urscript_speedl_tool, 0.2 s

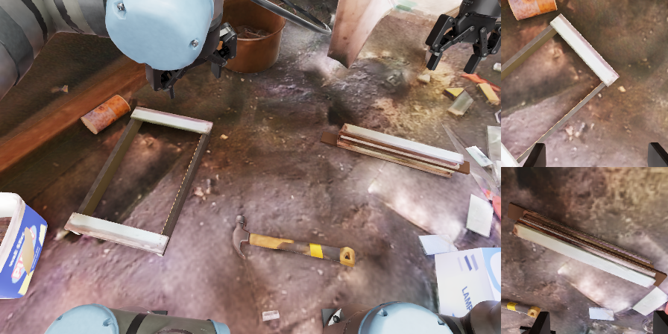R 439 448 510, -11 92 -38, 99 13 5, 88. L -95 389 400, -15 97 20, 82 1 57, 88. Camera 701, 2 86 51, 100 -2 0

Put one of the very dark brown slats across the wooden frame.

speedl(in_tool([0.001, -0.005, 0.007, -0.05, 0.02, -0.10]), a=5) # right
rq_move(0) # right
speedl(in_tool([-0.008, 0.011, 0.005, 0.03, -0.03, -0.06]), a=5) # left
rq_move(0) # left
